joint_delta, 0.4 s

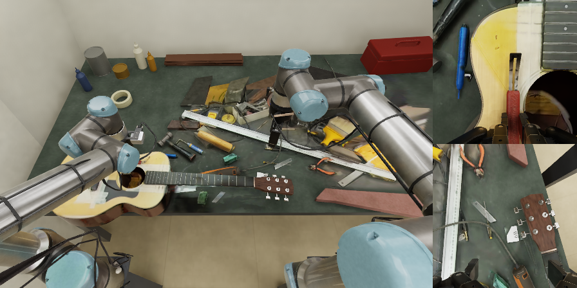R joints 97 -92 102 -96 -88 -65, 430 -201 247, -8 3 -100, -95 30 9, 88. L joints 64 -95 125 -118 -89 -116, 410 348 121, -3 3 -100, -100 1 3, 17. Camera -81 -16 954, 56 2 -83, 0 -100 -2

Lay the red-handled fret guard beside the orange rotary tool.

L502476468554501501483
